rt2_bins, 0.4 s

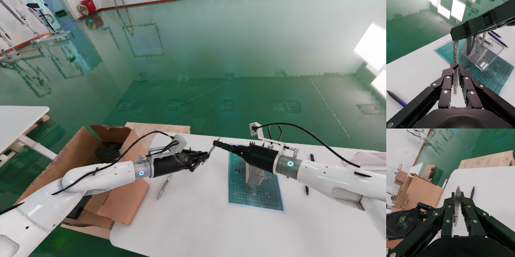R 564 77 195, 41 84 -34, 43 -51 -74, 10. L 519 116 162, 60 -66 -46, -67 -72 16, 9. Camera 215 21 707, 61 26 -75, 25 -96 -12

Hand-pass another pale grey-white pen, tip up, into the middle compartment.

0 128 128 128 129 127 128 255 128 129 129 129 128 128 177
